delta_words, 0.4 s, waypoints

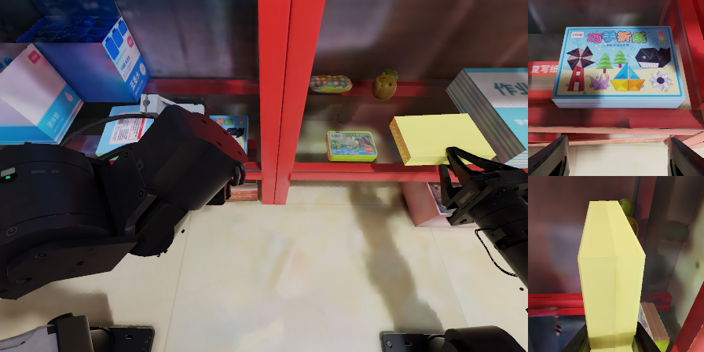R 301 293 211, -11 14 98, 9 99 -13, 25. L -102 298 210, 0 62 78, 100 1 -1, 63. Camera 375, 0 85 52, 100 0 0

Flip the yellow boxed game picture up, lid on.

R right 9 up 44 near 12 tipaway 4 cw 12 tipright 27 close 15 L right 0 open 1
